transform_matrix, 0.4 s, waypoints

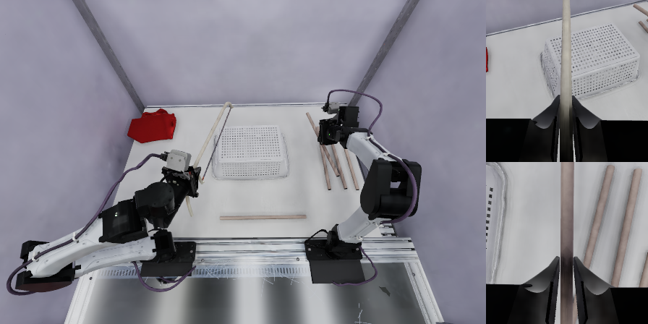R 435 -319 123, 69 12 -71, 17 -99 0, 14. L 189 158 316, 93 -32 -18, -32 -95 0, 10. Camera -114 14 860, 51 1 -86, -1 -100 -2
right matrix: 0.701 0.171 0.692 0.435 0.122 -0.985 0.120 -0.319 0.702 0.001 -0.712 0.123; gripper: 0.014
left matrix: 0.168 -0.322 0.932 0.189 -0.062 -0.947 -0.316 0.158 0.984 -0.004 -0.179 0.316; gripper: 0.010

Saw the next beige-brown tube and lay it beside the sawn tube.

right matrix: 0.623 0.518 0.586 0.415 0.369 -0.856 0.363 -0.255 0.689 -0.010 -0.724 0.185; gripper: 0.000
left matrix: 0.169 -0.323 0.931 0.188 -0.063 -0.946 -0.317 0.158 0.984 -0.005 -0.180 0.316; gripper: 0.000
